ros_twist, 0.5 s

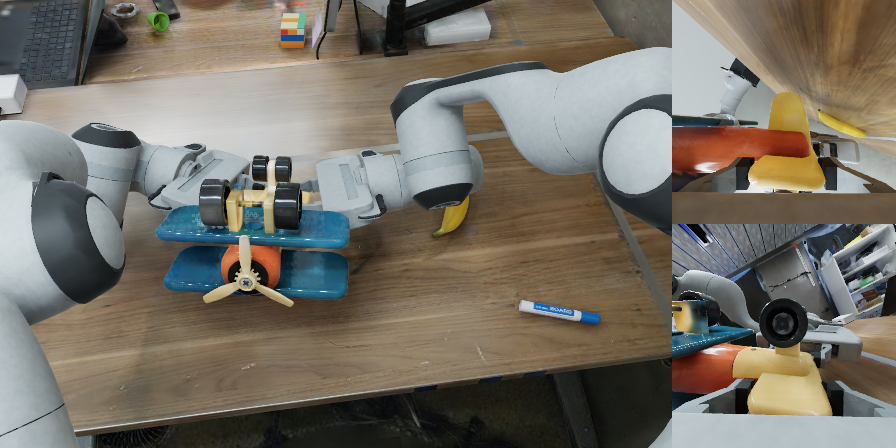R 576 36 122, -2 100 -9, 88 -3 -47, 57. L 592 112 123, -42 -91 -4, 81 -35 -47, 58. Camera 5 57 882, 56 -8 -82, -14 -99 0

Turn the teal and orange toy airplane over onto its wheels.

right_twist: {linear: {x: -0.038, y: 0.052, z: 0.026}, angular: {x: 0.22, y: 0.64, z: -0.11}}
right_gripper: {position: 0.047}
left_twist: {linear: {x: -0.033, y: 0.053, z: 0.025}, angular: {x: 0.11, y: 0.67, z: 0.00}}
left_gripper: {position: 0.047}
